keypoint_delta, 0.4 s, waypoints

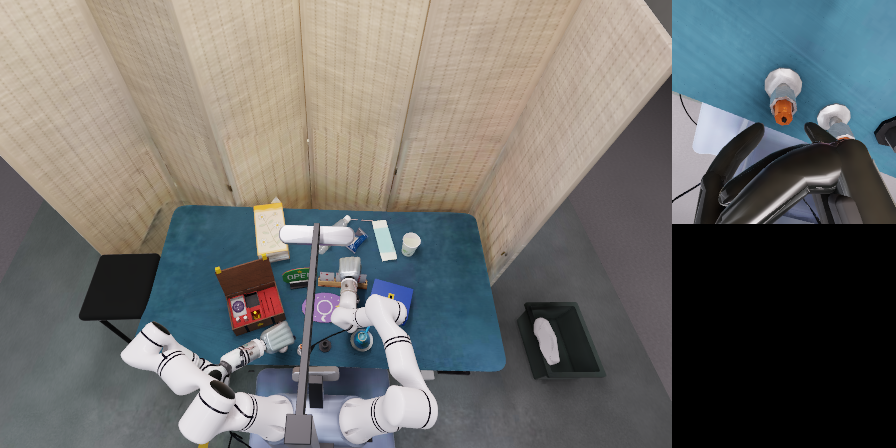R 64 1330 656, -33 94 12, 0 -12 99, 1, tips -18 106 102, -40 111 133, -43 79 93, -54 79 74, -68 84 61. L -172 1326 389, 8 99 -14, 89 -1 45, 31, tips 31 94 119, 53 122 135, 49 78 87, 63 78 74, 72 83 55. Camera 1402, 2 83 56, 100 -2 0

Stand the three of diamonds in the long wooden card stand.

R500501500500504470500497529t499499503i500503502m500500500r500500500 L500500500506500503495500497t500501499i500499500
